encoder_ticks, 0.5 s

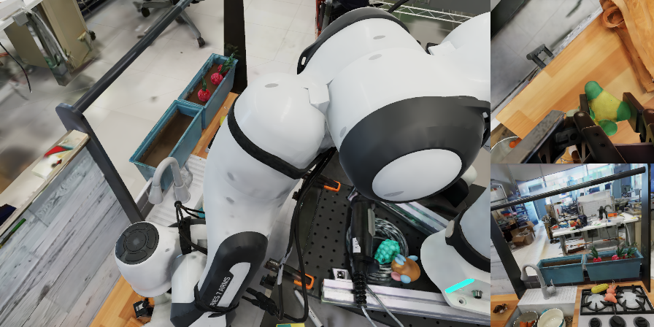R joints 25 52 3 -107 -6 160 71, 525 297 187, -1 2 -100, 62 78 1, 40. Camera 286 422 1017, 25 -55 -80, -91 -41 0
2337,2644,2082,834,1981,3864,2859,40

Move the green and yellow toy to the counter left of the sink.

2362,2721,2066,911,1983,3862,2885,0
